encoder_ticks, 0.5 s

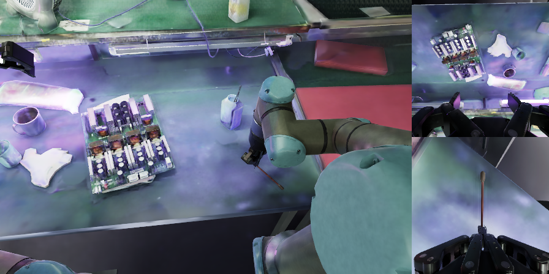R joints 86 -99 142 -136 -89 -39, 334 -187 61, 2 3 -100, -59 81 1, 1. L joints 72 -128 112 -104 -83 -14, 372 356 430, 50 -2 -87, 4 100 -1, 87. Camera -115 14 807, 60 -7 -80, -11 -99 0
3031,924,3665,506,1036,1603,1,2863,597,3327,863,1106,1888,87

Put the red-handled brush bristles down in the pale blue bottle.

2945,828,3713,285,1289,1600,0,2863,597,3327,863,1106,1888,88
